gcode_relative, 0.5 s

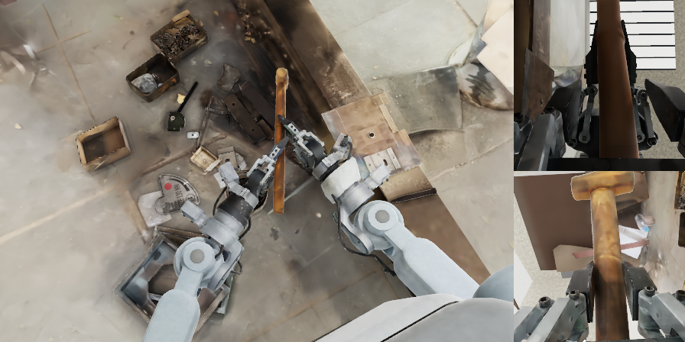R 479 -182 357, 98 21 -1, -2 0 -100, 23. L 426 -160 359, 45 -89 0, 0 0 100, 55. Camera 146 51 1206, 29 -15 -95, -46 -89 0

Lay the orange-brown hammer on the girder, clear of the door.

T1 G91 G1 X9.7 Y-37.4 Z-2.7 A-3.7 B0.7 C1.3 S0.0
T2 G91 G1 X19.4 Y70.3 Z-0.3 A0.0 B-0.1 C0.1 S56.1
